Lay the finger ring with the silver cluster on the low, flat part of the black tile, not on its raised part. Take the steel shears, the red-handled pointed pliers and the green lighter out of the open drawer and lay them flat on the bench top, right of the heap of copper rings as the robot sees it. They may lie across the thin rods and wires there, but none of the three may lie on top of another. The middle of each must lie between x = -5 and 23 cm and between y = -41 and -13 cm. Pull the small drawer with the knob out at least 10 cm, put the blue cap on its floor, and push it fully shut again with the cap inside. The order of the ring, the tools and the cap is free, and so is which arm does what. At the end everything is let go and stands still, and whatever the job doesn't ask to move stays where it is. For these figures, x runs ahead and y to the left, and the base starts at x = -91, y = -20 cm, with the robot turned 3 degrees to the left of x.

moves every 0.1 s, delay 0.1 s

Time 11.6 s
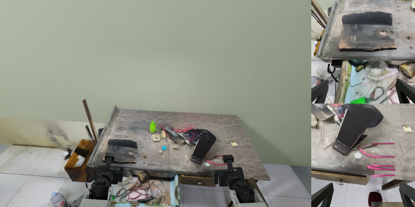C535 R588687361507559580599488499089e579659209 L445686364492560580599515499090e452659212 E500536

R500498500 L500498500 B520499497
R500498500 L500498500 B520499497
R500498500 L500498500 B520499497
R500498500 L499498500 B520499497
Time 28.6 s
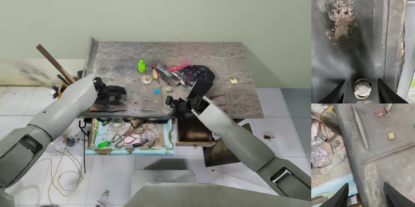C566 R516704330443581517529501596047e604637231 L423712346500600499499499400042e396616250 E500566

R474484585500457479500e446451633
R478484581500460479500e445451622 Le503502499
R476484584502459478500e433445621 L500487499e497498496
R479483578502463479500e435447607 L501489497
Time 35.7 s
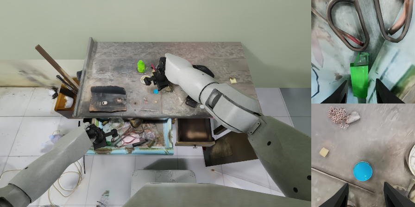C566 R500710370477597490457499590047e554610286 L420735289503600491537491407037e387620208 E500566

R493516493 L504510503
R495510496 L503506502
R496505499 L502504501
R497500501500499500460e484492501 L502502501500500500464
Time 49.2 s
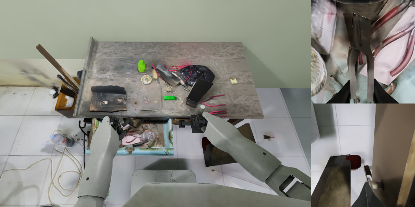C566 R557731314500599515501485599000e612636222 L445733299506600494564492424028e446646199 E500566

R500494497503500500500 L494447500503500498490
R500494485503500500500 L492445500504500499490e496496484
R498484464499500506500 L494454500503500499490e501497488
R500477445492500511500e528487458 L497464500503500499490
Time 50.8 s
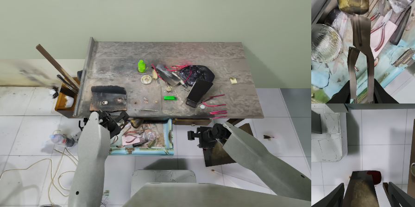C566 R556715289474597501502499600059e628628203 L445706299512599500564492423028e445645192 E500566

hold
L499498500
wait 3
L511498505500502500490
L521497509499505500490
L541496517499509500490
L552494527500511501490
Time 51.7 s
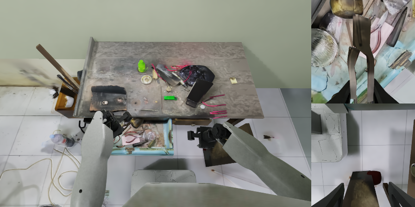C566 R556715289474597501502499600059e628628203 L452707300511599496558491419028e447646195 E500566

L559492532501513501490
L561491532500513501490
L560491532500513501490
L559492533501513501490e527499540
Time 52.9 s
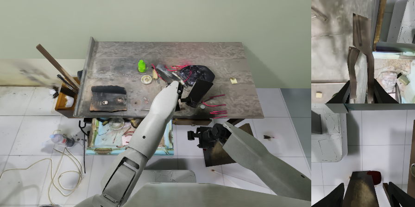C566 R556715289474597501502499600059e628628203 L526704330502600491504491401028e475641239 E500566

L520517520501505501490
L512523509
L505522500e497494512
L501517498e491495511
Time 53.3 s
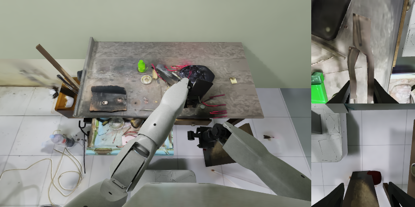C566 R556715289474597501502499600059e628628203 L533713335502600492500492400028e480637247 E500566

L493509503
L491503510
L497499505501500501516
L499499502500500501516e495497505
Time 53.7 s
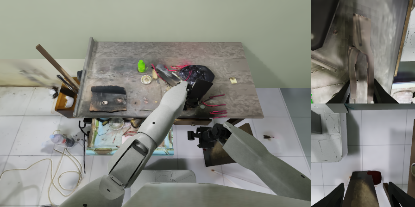C566 R556715289474597501502499600059e628628203 L531716335501600491500491400028e478636249 E500566

L500498502500500500514e495497504
L498497503
L495499503
L495499502
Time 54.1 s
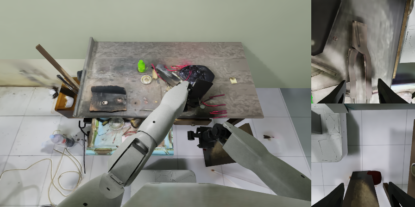C566 R556715289474597501502499600059e628628203 L532716335501600491499491400042e477636250 E500566

L498499501
L499487500502500500500
L499476500504500500500
L486470492505499500500
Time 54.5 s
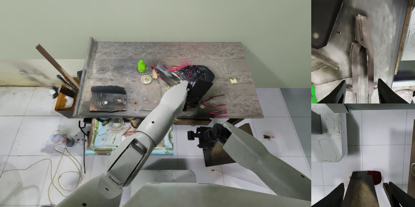C566 R556715289474597501502499600059e628628203 L532711337501600494500494400042e474638248 E500566

L473473483505497500500
L453489469502496501489e448515465
L440502461500495501489e445513460
L434506458499494501494
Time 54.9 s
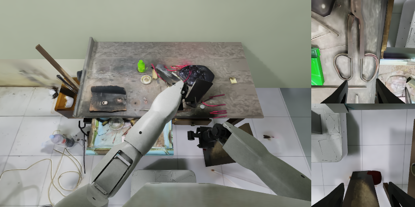C566 R556715289474597501502499600059e628628203 L518703329501600500504500400030e459642238 E500566

L435506457498494501500
L440503458499494501500
L442501459499494500500
L444506458499495500500
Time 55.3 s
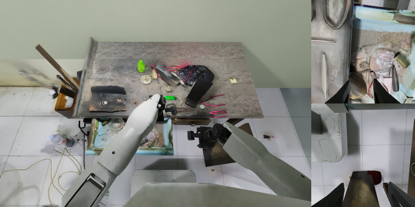C566 R556715289474597501502499600059e628628203 L496704316501600500513500401030e442644223 E500566

L444511458499495501500e470495448
L453528464499496501500e486496454
L464544468498497500500
L482550473497498499500
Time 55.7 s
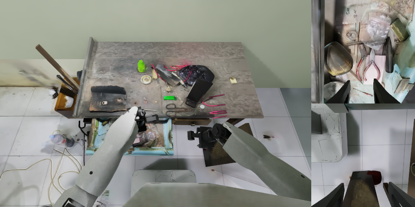C566 R556715289474597501502499600059e628628203 L472713303500600501520501402030e432644205 E500566

L489546481
L498533490
L502522497
L504509500
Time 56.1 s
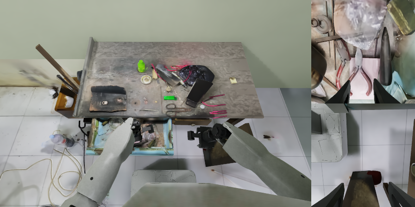C566 R556715289474597501502499600059e628628203 L469729297499600499521499402030e433644200 E500566

L504501501
L502498501
L503497502
L503497502
L503498501
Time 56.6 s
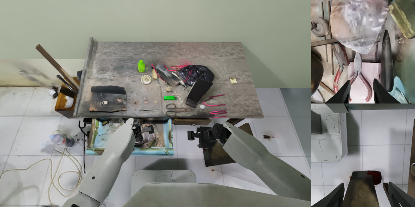C566 R556715289474597501502499600059e628628203 L469730297499600498521499402030e435644201 E500566

L502498500
L502498500
hold
hold
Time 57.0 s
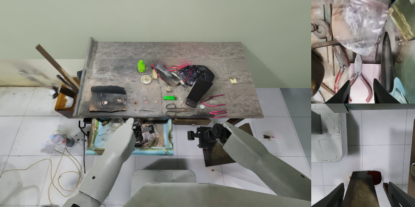C566 R556715289474597501502499600059e628628203 L470730297500600498521498402030e435644201 E500566

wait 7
L498508500
L496517501
L497519500
L499516499
L500509500
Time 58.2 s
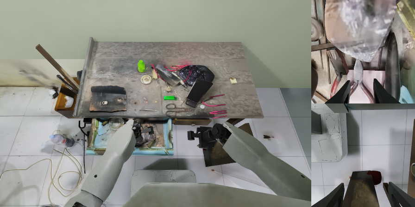C566 R556715289474597501502499600059e628628203 L469738297500600498521498402030e437645202 E500566

L500505501
L499501502500500500470
L500499502500500500470
L500500498500500500485
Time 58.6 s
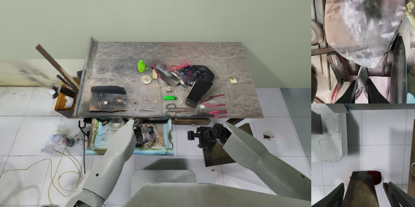C566 R556715289474597501502499600059e628628203 L469738299500600499521499402015e438645202 E500566

L500500498500500500487
L501499498499500500487
L500499500500500500487
L497495498
L496491496
L494483497
L492478498
L491465500
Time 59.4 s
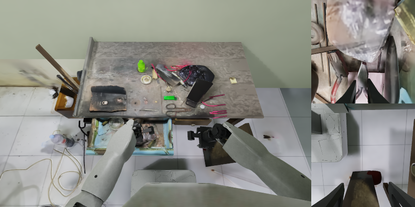C566 R556715289474597501502499600059e628628203 L469735298501600499521498402015e436645201 E500566

L493453501
L495447502
L495448502
L496458501
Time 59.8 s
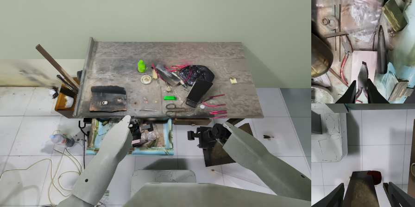C566 R556715289474597501502499600059e628628203 L469717298501600498521498402015e430643199 E500566

L496467500
L496482500
L496493500
L498498500
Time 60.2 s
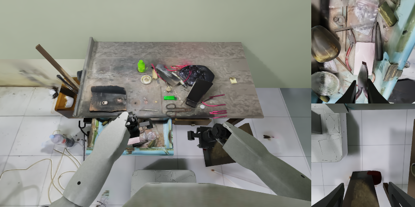C566 R556715289474597501502499600059e628628203 L468706298501600499521499402015e425641199 E500566

L498498500
L498498500
L498498500
L499499500
L500499499
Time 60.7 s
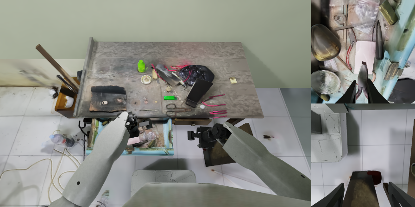C566 R556715289474597501502499600059e628628203 L467706298501600499521499402015e425641201 E500566

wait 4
L500498500
L504497509500505500490
L509497517500510500490
L516495535500518500490
L520492549501524500490
L524489560502528499490e502495566
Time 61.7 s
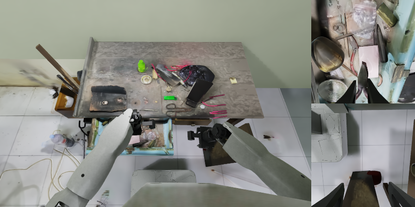C566 R556715289474597501502499600059e628628203 L472708306499600498498498400015e425641210 E500566

L526488563501530499490e504491570
L528489565501533500490e509488573
L529489570501535500490e515485576
L532488575501538500490e520481579
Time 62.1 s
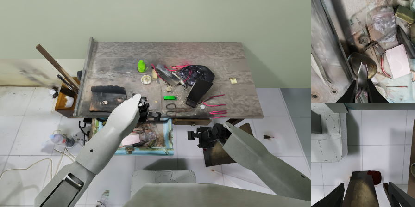C566 R556715289474597501502499600059e628628203 L479707320499600497470497405015e427640228 E500566

L538486579502540499490e527478582
L540486581502542499490e532473584
L541485583501544499490e537468585
L539492579501541499490e541467579
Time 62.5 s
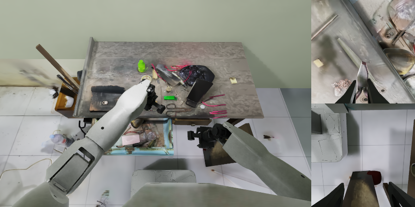C566 R556715289474597501502499600059e628628203 L488706340499600498434498425015e434635249 E500566

L537499575501539499490e546465574
L530510559501529499490e543471558
L522520542500520499490e539477543
L512518522500509500490e528486524
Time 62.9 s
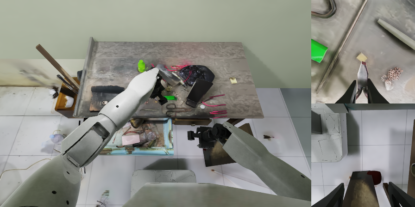C566 R556715289474597501502499600059e628628203 L496710356500600499414500449015e443629264 E500566

L506510508
L503508500
L500507500
L502501501500500500516
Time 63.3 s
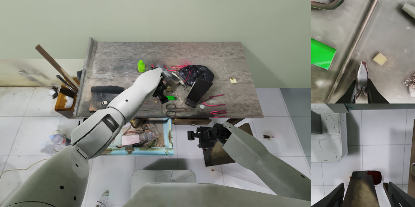C566 R556715289474597501502499600059e628628203 L498717359499600499412499453015e450626270 E500566

L503498501500500500516
L504497501500500499514
L504497501
L503497501
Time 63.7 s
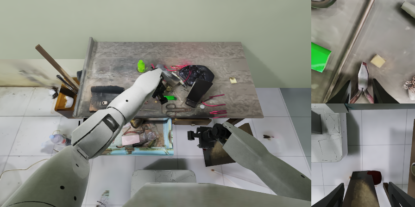C566 R556715289474597501502499600059e628628203 L498717359499600499412499453029e450626270 E500566

L503497501
L503497501
L502487501
L501477501
L495463496500499500500
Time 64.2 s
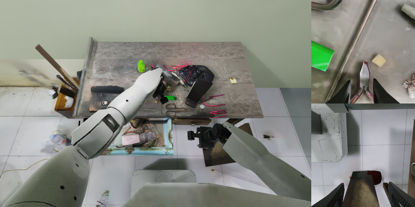C566 R556715289474597501502499600059e628628203 L500713359500600499412500453029e448627269 E500566

L486457490500497500500
L470466477500493500540
L458480463500491501540
L450491453499489502527
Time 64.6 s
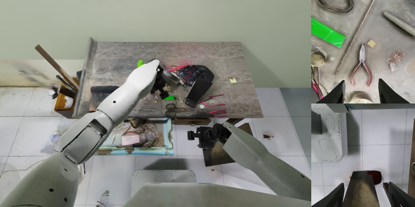C566 R556715289474597501502499600059e628628203 L494696354502600501416502446063e435628262 E500566

L449495450498489502508
L457494458499491501500e451497466
L465493466499492501500e456492474
L473493477499494501500
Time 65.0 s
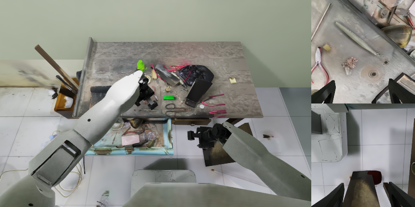C566 R556715289474597501502499600059e628628203 L477695337500600499425499434070e419630249 E500566

L479493485500496500500
L491497491
L497500494
L499501496
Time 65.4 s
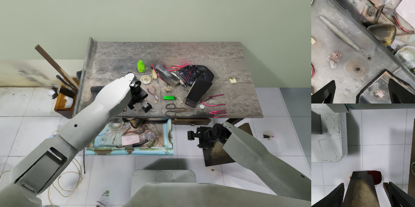C566 R556715289474597501502499600059e628628203 L472692335500600500427500432070e412628245 E500566

L499500497
L499500498
L500500498
hold
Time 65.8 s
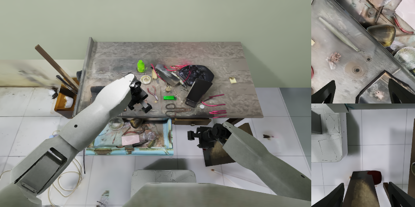C566 R556715289474597501502499600059e628628203 L472692334500600499427500432070e412628245 E500566

hold
hold
hold
hold
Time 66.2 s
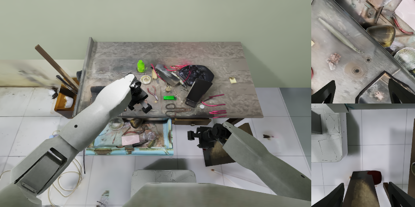C566 R556715289474597501502499600059e628628203 L472692334500600499427500432070e412628245 E500566

hold
hold
hold
hold
